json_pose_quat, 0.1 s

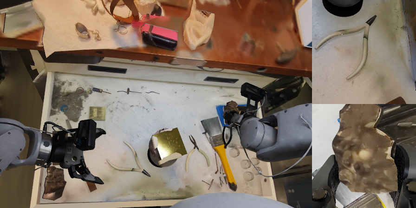R 390 -258 79, 53 -15 -83, -29 -96 -1, 48. L 229 171 130, -5 -93 -36, -99 -2 17, 121. Camera 136 207 854, 33 -23 -92, -1 -97 24
{"right": {"position": [0.390, -0.258, 0.079], "rotation": [0.038, 0.947, -0.144, 0.285], "gripper": 0.048}, "left": {"position": [0.229, 0.171, 0.130], "rotation": [0.443, 0.621, -0.544, 0.349], "gripper": 0.121}}

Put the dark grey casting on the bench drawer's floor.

{"right": {"position": [0.388, -0.249, 0.079], "rotation": [0.017, 0.957, -0.064, 0.283], "gripper": 0.020}}
